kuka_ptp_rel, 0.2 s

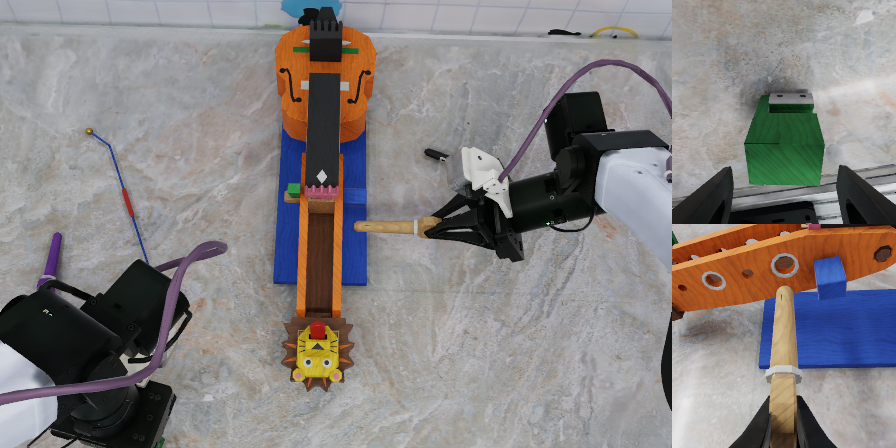R joints 6 119 85 -48 -60 -78, 389 -121 100, -1 86 -50, 100 -1 -4, 11. L joints -33 75 52 -70 -1 -18, 159 204 85, -3 4 -100, -25 -97 -3, 53. Camera 1 8 841, 47 -2 -88, 1 -100 2

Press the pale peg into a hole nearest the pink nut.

R: PTP_REL {A1 0.00, A2 0.02, A3 0.26, A4 -0.78, A5 0.23, A6 -0.79}
R: GRIP(0.0)
L: PTP_REL {A1 1.66, A2 4.34, A3 8.16, A4 -0.01, A5 1.82, A6 1.43}
L: GRIP(53.4)
